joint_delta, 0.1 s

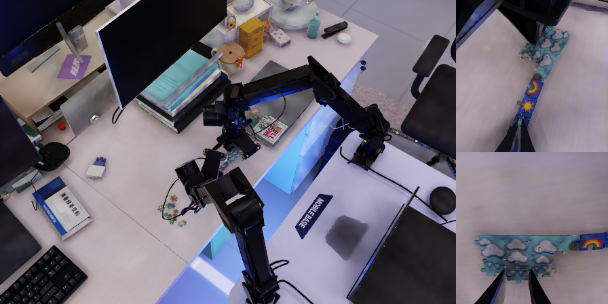R joints 36 133 108 -64 2 -133, 361 -32 17, 2 -2 -100, 17 99 -2, 19. L joints -19 107 47 7 36 40, 339 78 13, 24 -72 -65, -94 -33 1, 0. Camera -120 610 1219, 33 -43 -84, -79 -61 0

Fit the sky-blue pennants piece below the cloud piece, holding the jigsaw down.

R500500500500500501498 L500500499502500500500
